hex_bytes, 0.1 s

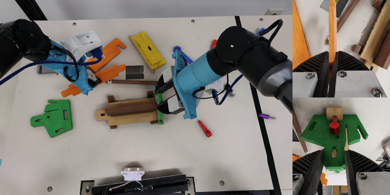R 40 509 182, -50 87 -6, 12 0 -99, 32. L -146 539 253, 35 93 11, 53 -10 -84, 7. Camera 619, 0 94 34, 100 0 0

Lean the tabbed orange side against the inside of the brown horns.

800800800800800800FFF83C86381F7AB82789FFFF
